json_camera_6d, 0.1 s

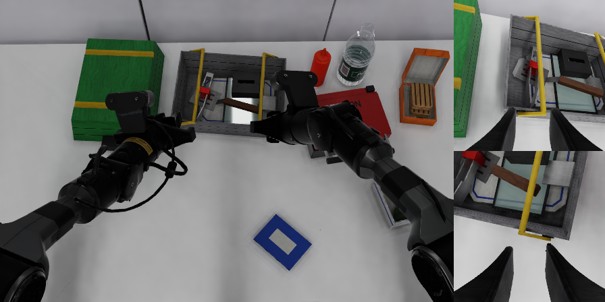R 89 -46 911, -32 -5 95, 95 -1 32, 25. L -105 -59 897, 27 -45 85, 95 -2 -32, 25. Camera 924, 0 -43 -90
{"right": {"position": [0.089, -0.046, 0.911], "rotation": [0.007, -0.999, -0.054, 0.948, -0.011, 0.318], "gripper": 0.025}, "left": {"position": [-0.105, -0.059, 0.897], "rotation": [-0.165, -0.892, -0.422, 0.947, -0.024, -0.320], "gripper": 0.025}}

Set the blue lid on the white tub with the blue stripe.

{"right": {"position": [0.092, -0.019, 0.902], "rotation": [-0.099, -0.992, -0.072, 0.939, -0.117, 0.322], "gripper": 0.024}, "left": {"position": [-0.141, -0.038, 0.889], "rotation": [-0.135, -0.864, -0.484, 0.966, -0.005, -0.260], "gripper": 0.024}}
